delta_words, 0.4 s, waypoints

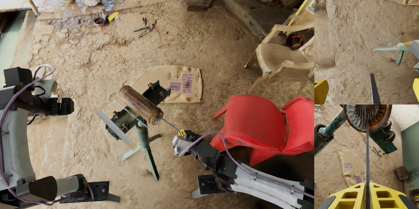R 103 743 301, -50 29 82, 40 -76 51, 4. L -396 591 342, -2 91 42, 100 0 7, 94. Camera 1583, -1 86 52, 100 1 0

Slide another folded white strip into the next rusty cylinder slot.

R left 4 up 9 near 4 tipnear 2 cw 3 tipright 1 close 1 L right 0
